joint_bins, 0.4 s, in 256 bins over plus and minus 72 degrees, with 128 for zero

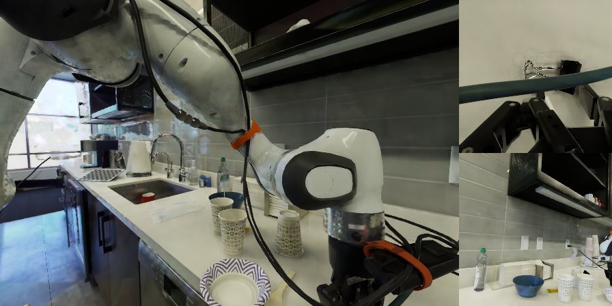R joints -29 27 -11 -109 0 137 -102, 475 -421 14, -4 -7 -100, -89 45 1, 38. Camera 118 -462 346, 73 68 -8, 68 -73 0

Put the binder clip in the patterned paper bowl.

128 128 128 128 128 128 128 117
